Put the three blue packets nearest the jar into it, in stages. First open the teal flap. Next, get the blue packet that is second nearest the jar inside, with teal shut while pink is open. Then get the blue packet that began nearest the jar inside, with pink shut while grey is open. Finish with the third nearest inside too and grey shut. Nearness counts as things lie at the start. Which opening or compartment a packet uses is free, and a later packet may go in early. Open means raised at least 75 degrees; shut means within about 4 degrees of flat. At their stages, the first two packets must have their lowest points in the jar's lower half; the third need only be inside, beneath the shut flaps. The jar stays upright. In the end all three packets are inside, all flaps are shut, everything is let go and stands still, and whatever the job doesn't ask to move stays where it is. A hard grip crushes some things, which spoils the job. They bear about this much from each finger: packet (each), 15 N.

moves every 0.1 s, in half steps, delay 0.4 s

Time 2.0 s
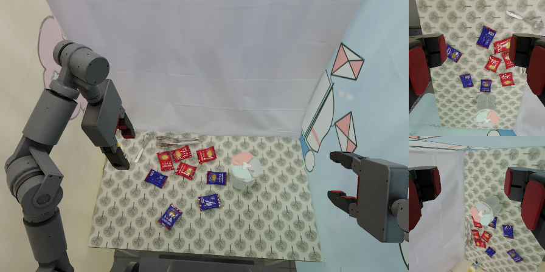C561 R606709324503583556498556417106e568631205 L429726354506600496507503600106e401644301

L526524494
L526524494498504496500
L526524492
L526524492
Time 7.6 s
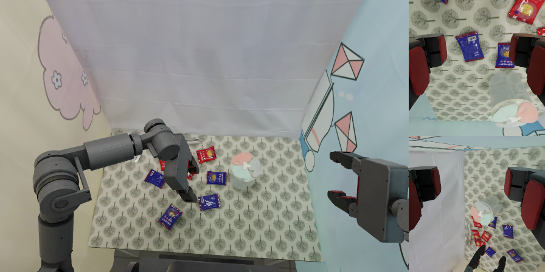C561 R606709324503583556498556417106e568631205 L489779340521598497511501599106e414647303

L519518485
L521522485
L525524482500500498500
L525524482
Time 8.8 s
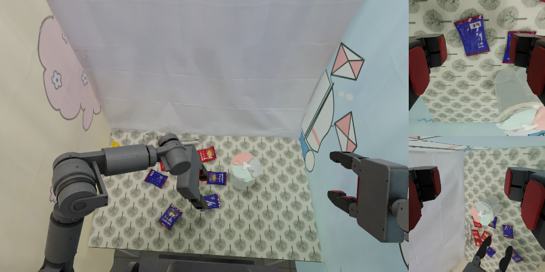C561 R606709324503583556498556417106e568631205 L500790335524597498510500599106e422651304

L515516487500500496500
L513516485
L513514485
L513512487
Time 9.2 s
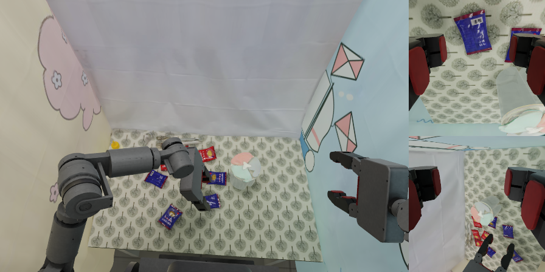C561 R606709324503583556498556417106e568631205 L502793334524597498510500600106e424653304

L513512487
L511512487
L509510487
L509510487
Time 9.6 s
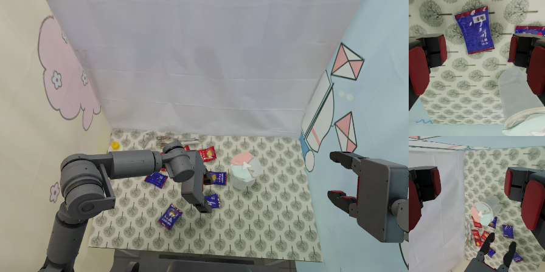C561 R606709324503583556498556417106e568631205 L504795333525597499509499600106e426653304

L509510487498502496500
L509510487
L509508487e508498496
L509508487e510496493
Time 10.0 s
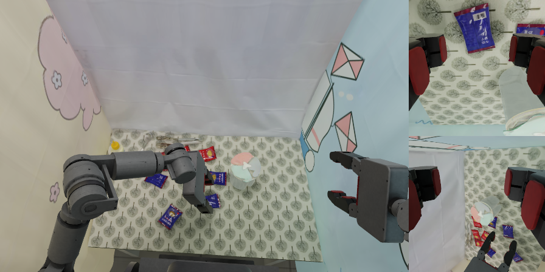C561 R606709324503583556498556417106e568631205 L505796333525597499509499600106e427654304

L507506490
L507508490500500498500
L507508490
L507508488
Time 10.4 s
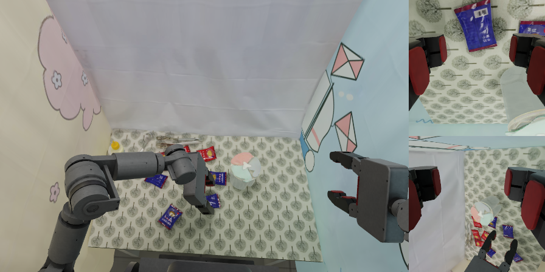C561 R606709324503583556498556417106e568631205 L506798332526596498510499600106e427654303

L507508488
L507508488498502496500
L507506490
L507508490
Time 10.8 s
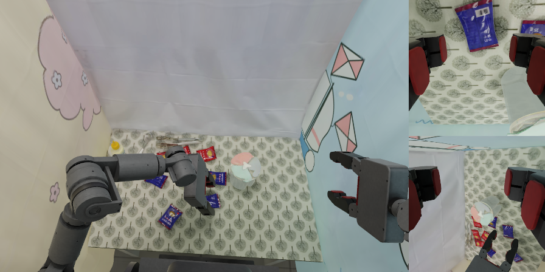C561 R606709324503583556498556417106e568631205 L507799332527596499509499600106e428654303

L507508490
L505508490500502496500
L505508488
L507504490
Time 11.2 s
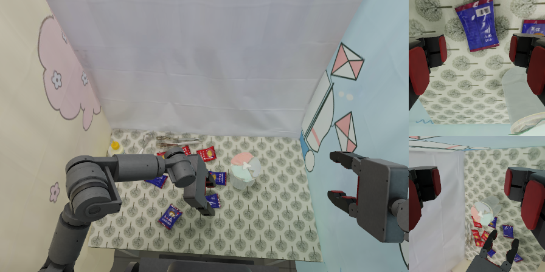C561 R606709324503583556498556417106e568631205 L507799331527596499510498600106e428654303

L505504490
L505504490
L505504490
L504502494
